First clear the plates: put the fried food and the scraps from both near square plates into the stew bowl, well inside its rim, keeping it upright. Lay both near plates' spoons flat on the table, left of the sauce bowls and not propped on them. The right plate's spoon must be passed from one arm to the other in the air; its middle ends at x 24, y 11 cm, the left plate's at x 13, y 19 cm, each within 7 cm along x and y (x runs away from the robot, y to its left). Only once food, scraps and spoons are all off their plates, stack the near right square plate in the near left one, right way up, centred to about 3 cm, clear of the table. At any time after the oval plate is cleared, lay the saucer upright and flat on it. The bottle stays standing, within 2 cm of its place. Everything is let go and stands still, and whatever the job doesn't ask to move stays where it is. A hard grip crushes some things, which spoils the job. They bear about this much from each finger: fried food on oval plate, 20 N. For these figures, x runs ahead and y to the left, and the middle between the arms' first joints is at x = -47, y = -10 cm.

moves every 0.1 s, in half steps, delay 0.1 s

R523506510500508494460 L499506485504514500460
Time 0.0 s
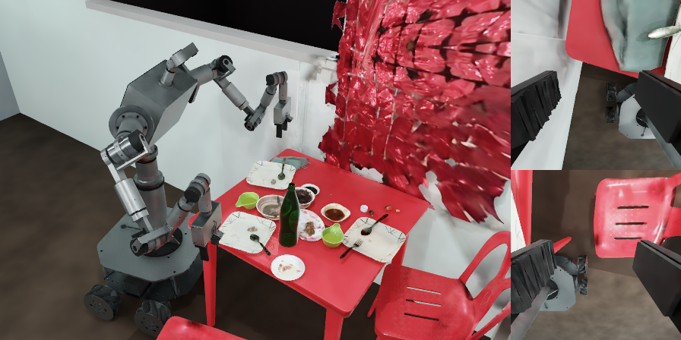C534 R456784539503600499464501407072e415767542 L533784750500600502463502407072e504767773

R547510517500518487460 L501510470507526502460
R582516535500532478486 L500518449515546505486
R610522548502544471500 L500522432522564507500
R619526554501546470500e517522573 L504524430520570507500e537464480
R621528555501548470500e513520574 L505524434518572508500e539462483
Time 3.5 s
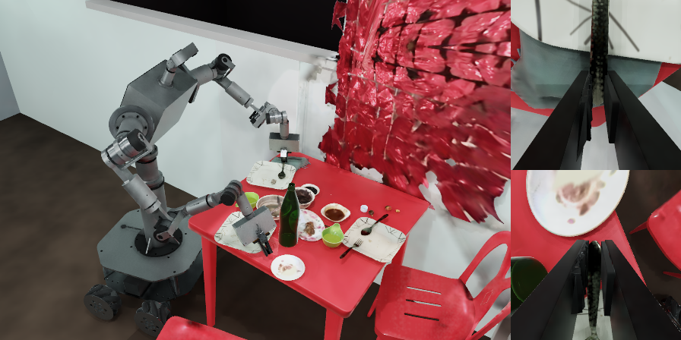C534 R508805560540590484416529455011e419776577 L535805722507595531401502516010e515756764

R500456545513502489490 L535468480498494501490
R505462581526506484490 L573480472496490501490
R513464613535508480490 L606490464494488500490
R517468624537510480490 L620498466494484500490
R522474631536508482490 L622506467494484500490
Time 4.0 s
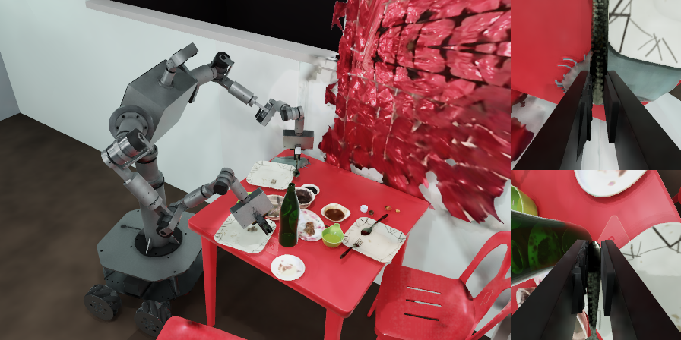C534 R510793579552585499419549468011e419776586 L553800715504596527400502508005e521747756

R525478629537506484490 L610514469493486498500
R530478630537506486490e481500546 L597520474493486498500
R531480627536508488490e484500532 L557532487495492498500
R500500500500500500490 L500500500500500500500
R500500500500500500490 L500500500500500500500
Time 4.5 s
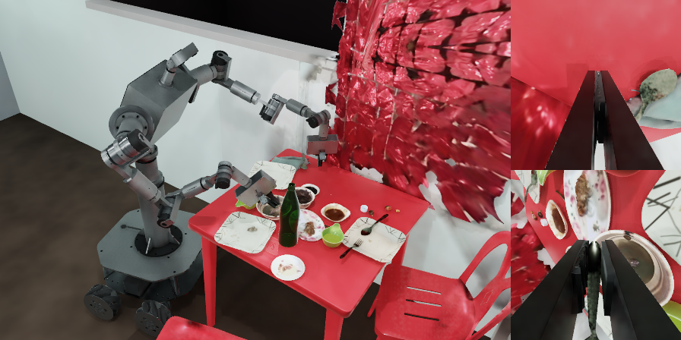C534 R515788609562576520425565488011e414776600 L575804709502597523400502499000e524735742

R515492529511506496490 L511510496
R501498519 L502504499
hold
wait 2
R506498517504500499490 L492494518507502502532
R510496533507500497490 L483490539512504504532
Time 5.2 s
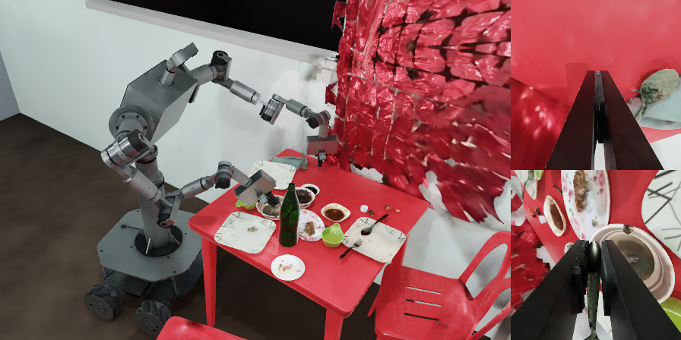C534 R518787612565573522426567494011e413776601 L576804709503597523400503498019e524736744

R516490560517502494490e494502500 L468484568521508505512
R523486583524504491490e491504504 L458478597530510506500
R524488587524504491490 L454482605532512505500
R523486590526504490490 L453486603531514503500
R515490569519504493490e493504498 L466496579525508503500
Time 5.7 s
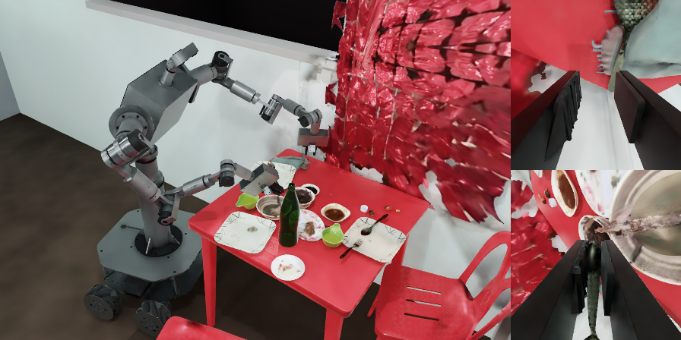C534 R524784630571563532431572510011e412776603 L566800731501589545400498508032e524741753

R509496546512502498490e502508478 L477500553518506502500
R504498522 L488500526509504501500
L498500505
hold
hold
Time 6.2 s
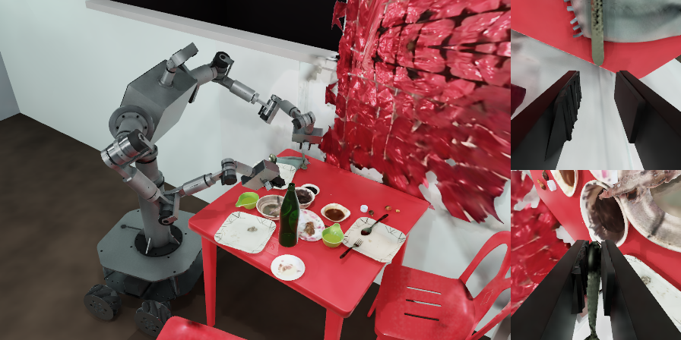C534 R525783639572559536433572517011e411776604 L562799741502584554401496511032e523745760

L500516504499498498500
L499534509
L497544514499498498500
L496548517499496498500
L497538514
L499524509
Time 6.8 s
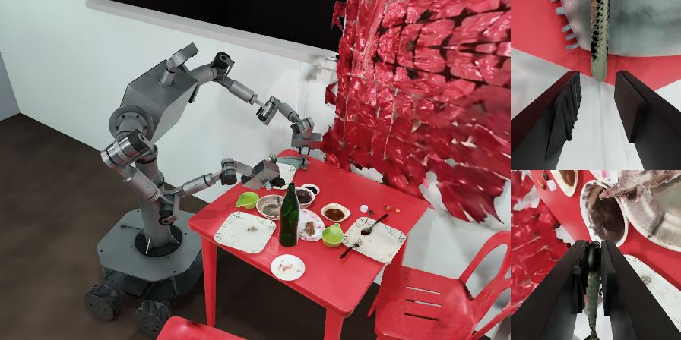C534 R525783639572559536433572517011e411776604 L561810744503584554400497509032e521748762

L500512504
hold
hold
hold
L500500500500500500468
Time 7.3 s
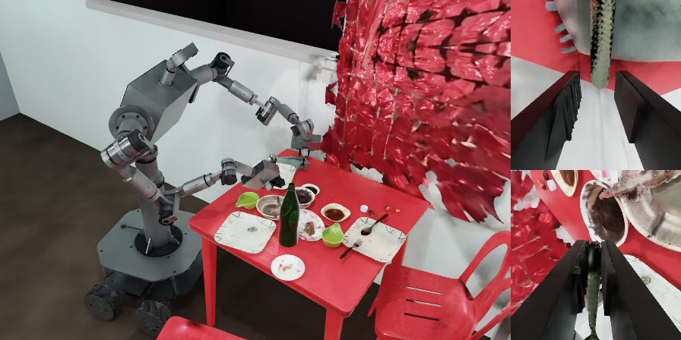C534 R525783639573559536433572517011e411776604 L561811744503584554400497509032e521748763

L500500500500500500468
L500500500500500500490
L500500500500500500490
L500500500500500500490
L497478493
L497456486
L514456469502512499490
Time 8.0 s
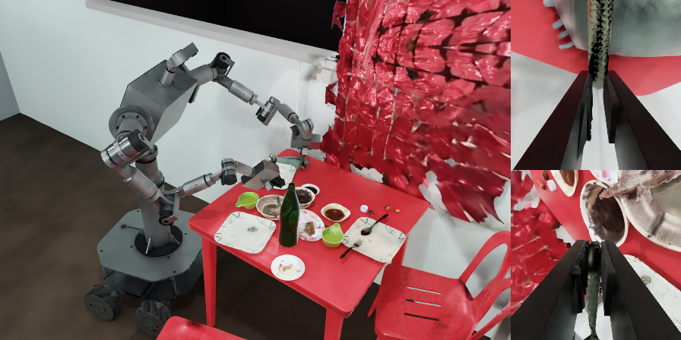C534 R525783639572559536433572517011e411776604 L561807744503584555400497509010e521747760

L530462455502524499490
L553472425502540499490
L574480402503554497490
L581488397503556497490
L581494399501556497490
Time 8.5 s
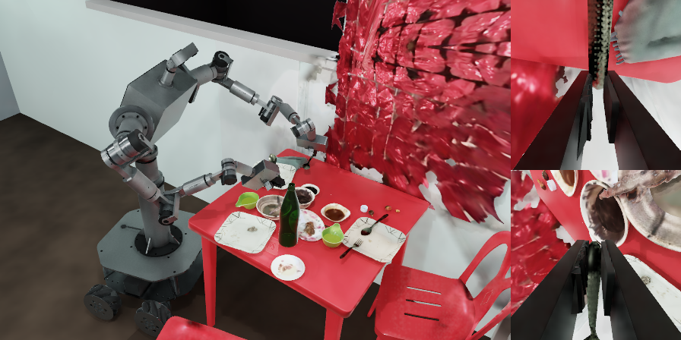C534 R525783639572559536433572517011e411776604 L576801722525583550412497548010e522740747

L577502409503554497490
L570512418503552497490
L546528457501530497490
L526544495502510499490
L512542504
